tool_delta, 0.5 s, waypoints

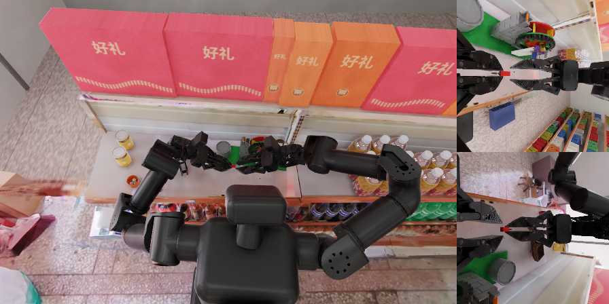R 56 969 530, -85 52 7, 8 0 100, 23. L 7 978 534, 84 54 -6, -8 0 -100, 9. Camera 1088, 1 85 53, 100 -1 0

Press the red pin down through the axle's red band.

R501500510501500501499 L500500500500500500491
